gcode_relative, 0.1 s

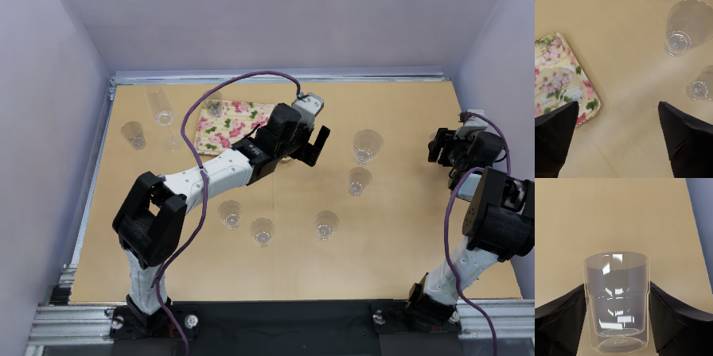R 442 -450 82, 93 -4 -37, -5 -100 -2, 58. L 408 -60 168, 70 -54 -47, -61 -79 -1, 83. Camera -160 36 972, 49 0 -87, -2 -100 -1

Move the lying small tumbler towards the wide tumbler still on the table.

T1 G91 G1 X-6.9 Y1.0 Z-0.2 A0.0 B0.1 C0.8 S51.9
T2 G91 G1 X-11.3 Y-6.8 Z-1.1 A0.0 B-0.1 C-0.9 S83.2
